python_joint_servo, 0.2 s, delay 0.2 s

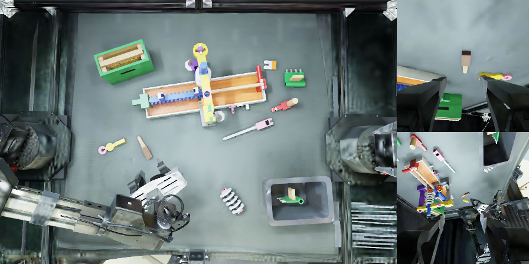R joints 1 -64 32 -1 78 12, -4 -304 326, -1 67 -74, -99 12 12, 53. L joints -21 22 5 18 87 31, -54 120 82, 44 23 -87, -52 85 -4, 44. Camera -5 -7 717, 7 1 -100, 1 -100 0
right.servo_j([0.019, -1.111, 0.559, -0.015, 1.354, 0.207])
right.gripper.move(0.053)
left.servo_j([-0.375, 0.381, 0.082, 0.322, 1.510, 0.537])
left.gripper.move(0.044)

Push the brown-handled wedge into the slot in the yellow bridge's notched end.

right.servo_j([0.022, -1.099, 0.547, -0.016, 1.345, 0.218])
right.gripper.move(0.054)
left.servo_j([-0.362, 0.386, 0.141, 0.317, 1.454, 0.552])
